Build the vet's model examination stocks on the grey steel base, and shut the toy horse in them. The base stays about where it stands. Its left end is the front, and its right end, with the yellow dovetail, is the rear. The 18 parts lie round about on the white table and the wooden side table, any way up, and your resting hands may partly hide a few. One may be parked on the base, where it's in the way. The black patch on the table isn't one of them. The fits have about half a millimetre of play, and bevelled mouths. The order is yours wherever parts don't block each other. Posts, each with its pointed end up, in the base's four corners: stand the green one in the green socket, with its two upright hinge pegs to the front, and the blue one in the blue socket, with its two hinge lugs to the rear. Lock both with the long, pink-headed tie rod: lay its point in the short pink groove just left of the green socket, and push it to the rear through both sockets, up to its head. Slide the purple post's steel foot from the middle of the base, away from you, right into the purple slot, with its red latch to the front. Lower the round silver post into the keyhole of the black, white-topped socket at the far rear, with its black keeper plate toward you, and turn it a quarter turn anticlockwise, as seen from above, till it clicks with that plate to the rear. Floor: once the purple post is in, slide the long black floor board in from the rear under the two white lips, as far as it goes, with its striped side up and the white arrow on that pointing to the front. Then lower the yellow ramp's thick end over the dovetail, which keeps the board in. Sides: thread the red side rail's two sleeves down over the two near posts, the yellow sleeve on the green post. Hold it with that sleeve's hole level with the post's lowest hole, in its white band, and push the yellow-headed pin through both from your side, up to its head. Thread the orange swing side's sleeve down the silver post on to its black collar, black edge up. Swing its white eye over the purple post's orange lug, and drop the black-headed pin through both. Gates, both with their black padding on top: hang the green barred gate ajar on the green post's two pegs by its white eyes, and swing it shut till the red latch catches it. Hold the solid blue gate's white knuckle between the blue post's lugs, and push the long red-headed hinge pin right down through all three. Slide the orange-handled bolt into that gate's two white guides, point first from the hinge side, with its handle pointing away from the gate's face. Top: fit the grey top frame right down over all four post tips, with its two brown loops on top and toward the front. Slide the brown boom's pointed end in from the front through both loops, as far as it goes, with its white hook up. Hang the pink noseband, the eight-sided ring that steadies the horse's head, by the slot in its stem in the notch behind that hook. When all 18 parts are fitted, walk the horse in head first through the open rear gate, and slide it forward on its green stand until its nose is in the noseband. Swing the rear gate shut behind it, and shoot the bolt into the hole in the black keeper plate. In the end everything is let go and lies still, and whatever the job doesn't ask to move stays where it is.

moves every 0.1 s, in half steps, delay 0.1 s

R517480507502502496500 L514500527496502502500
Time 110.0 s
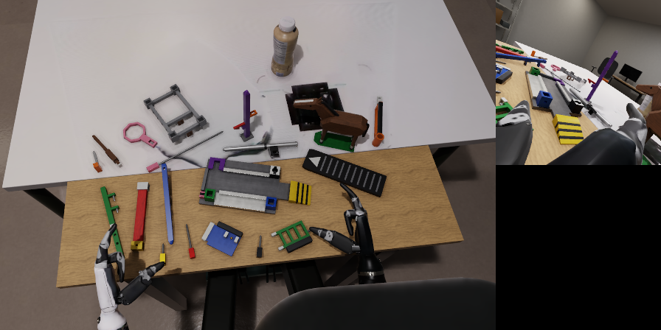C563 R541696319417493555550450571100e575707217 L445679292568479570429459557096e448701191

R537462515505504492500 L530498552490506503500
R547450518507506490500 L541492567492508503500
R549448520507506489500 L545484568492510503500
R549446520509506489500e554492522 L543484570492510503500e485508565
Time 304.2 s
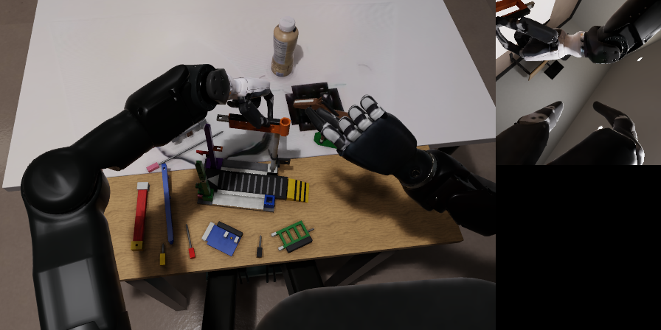C563 R523612326430506571447428454033e622645283 L506656350544584467523525594011e441610294

R535502509478508526500 L504498502
R543498509476510530500 Le510476497
R544498505478508528500e488576471 Le510472497
R544500501478506528500e482584469
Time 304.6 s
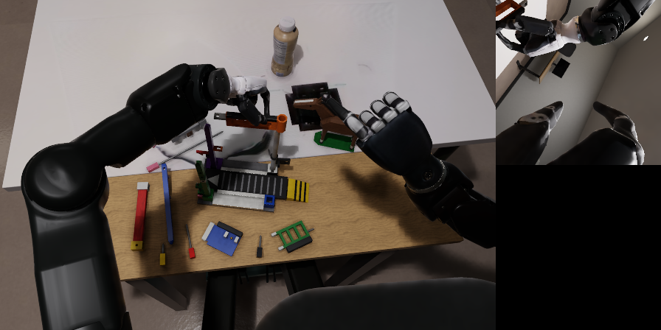C563 R531610327433504574459414468033e621654279 L507657351544584468522525594011e442607294

R546504498475504532500 L502496500
R548510500474506530500
R550512500474506528500e483568465 Le512472497
R554522504474504528500e479576456 Le516466495
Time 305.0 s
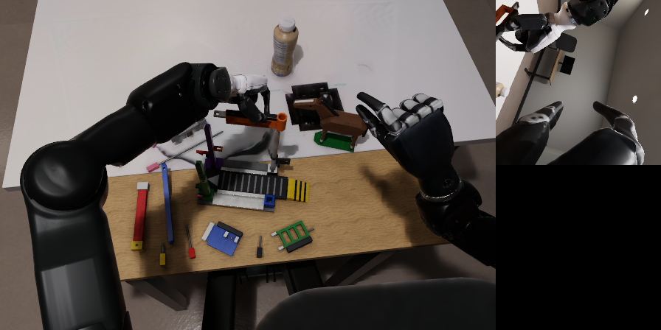C563 R541610327436503577479403486033e620667272 L507657350544584467522525594011e444605293

R557534511472502530500 L494498504
R563544517470504524500 L500496502
R567546519474506522500e488558445
R551536514483504515500e475558456 Le514474495
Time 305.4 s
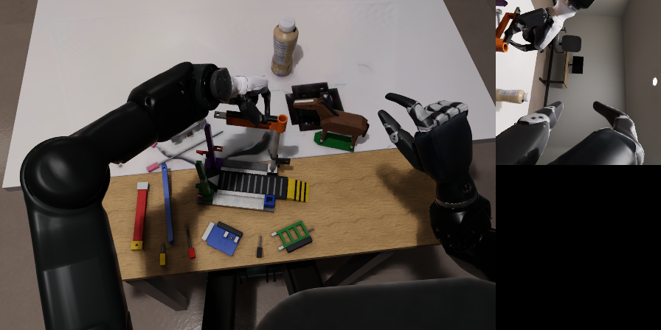C563 R552615329436505577493400501034e618676265 L507656350543585468523524594011e445602293

R549542514481502517500 Le518470495
R557546516480504519500 L496496504
R563548517481506517500e484542453 L500494502
R565546513483506517500e480544450
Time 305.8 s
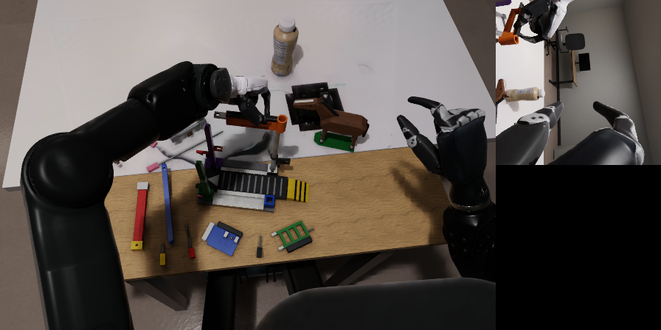C563 R561622332437508577504401513034e616683257 L507656350543585468523524594011e446599292

R567548511484504521500
R567548511484504519500 Le518478497
R569546509487506517500 Le520476496
R570544503491508515500e492524453
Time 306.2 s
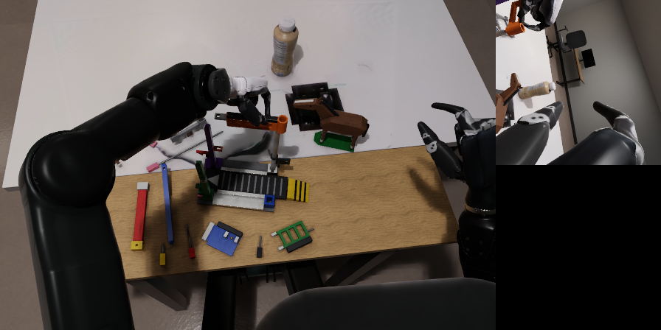C563 R573629333436507577517404523034e615689249 L507657350543584468523524594011e447597292

R566540501491508513500e489522457
R546530502493506511500
R536526501493504510500
R534522497495502510500 Le516484497
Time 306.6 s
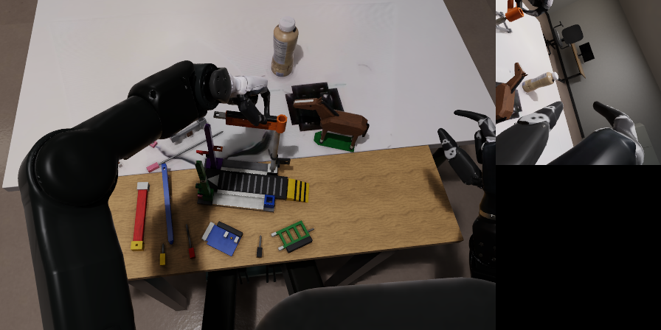C563 R583634334439506579525407526034e614691243 L507656350543584468522524594011e449595292

R534520497497504508500 Le518482497
R530516498498504506500
R526514498498504506500
R522512498
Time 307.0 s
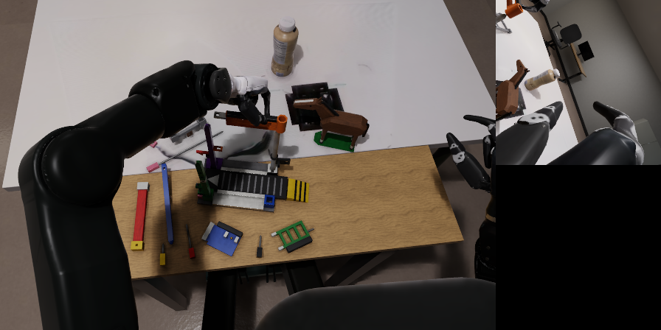C563 R588637333440504580529408527034e614692240 L507656350543585468523524594011e450594291

R518510497500502504500
R518510497
R520508498500504504500 Le514488499
R518508499498504504500 Le516488497
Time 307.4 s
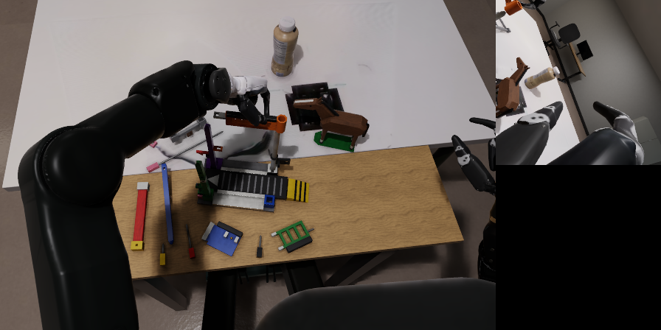C563 R591638333440504580531409527034e615692238 L507656350544584468522524594011e451593291

R512506499
R508506501
R506504500
R506502500
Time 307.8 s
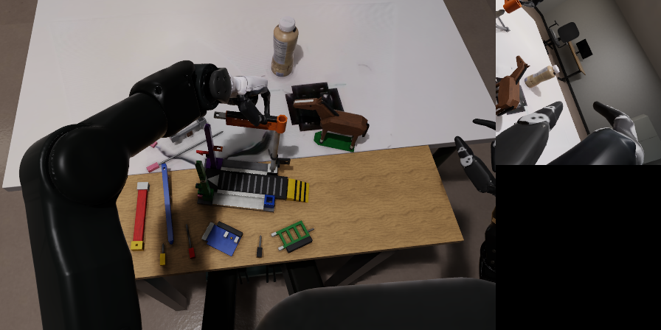C563 R591638333441504580532409528034e615692238 L507656350543584468523524594011e452592291

R506504500
R504504500
R504502498
hold
